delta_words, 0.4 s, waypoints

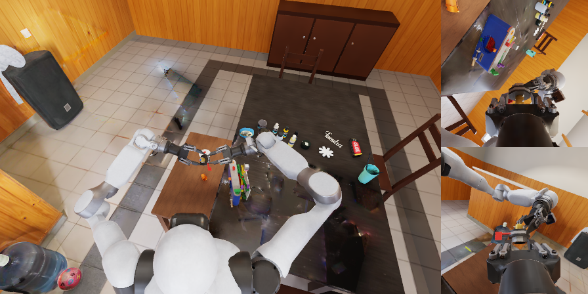R -43 858 621, -95 29 -13, -24 -35 91, 36. L -64 850 615, 94 27 -19, 33 -75 57, 52. Camera 1162, 2 77 63, 100 -2 0

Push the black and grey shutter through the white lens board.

R right 2 down 1 near 1 tipaway 0 close 36 L left 7 up 2 away 1 open 13
